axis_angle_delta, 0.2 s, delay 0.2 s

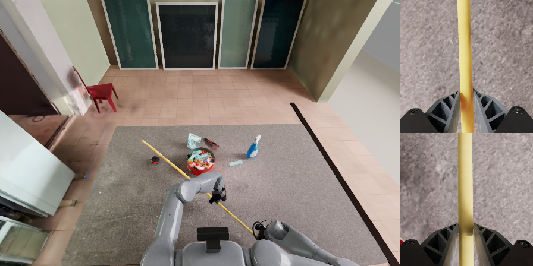R 186 -323 73, 17 17 -97, 71 -70 1, 15. L 408 -92 84, -13 -12 -98, -71 71 1, 14. Camera -112 58 1326, 69 -3 -72, -3 -100 1

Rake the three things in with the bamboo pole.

right position: 0.1 0.7 0.0; rotation: 0.62 -0.02 -0.79 0.9; gripper: 0.0
left position: 0.9 0.0 -0.1; rotation: -0.30 -0.31 -0.90 0.9; gripper: 0.0
